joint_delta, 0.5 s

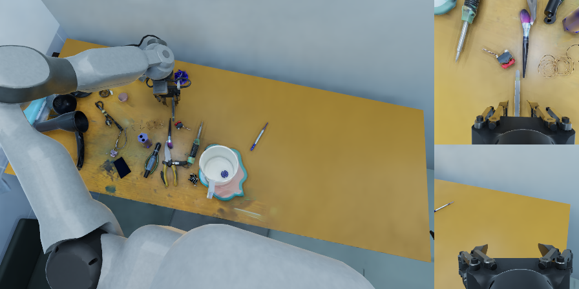R joints 54 -42 -67 94 37 -27 -79, 295 -572 220, 69 40 -60, 48 -88 -4, 89. L joints 126 48 -64 -87 6 -31 45, 504 311 39, 1 0 -100, -36 93 0, 33. Camera 112 8 946, 30 9 -95, 29 -96 0

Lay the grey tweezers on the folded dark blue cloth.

L536507501510521512475490
